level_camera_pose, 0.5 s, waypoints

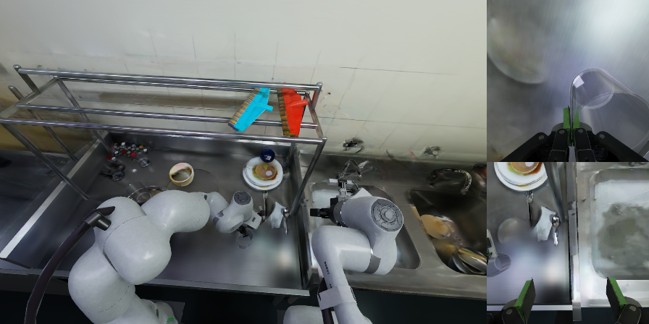R 327 698 369, 2 88 48, 100 0 -6, 87. L 6 1018 440, 0 100 6, 30 5 -95, 4. Camera 1096, 1 74 67, 100 -2 0
R582674342502588548600500494087 L502754360500600506530505405004

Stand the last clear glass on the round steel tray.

R582674342502588548600500494088 L454744380502600505530504405000
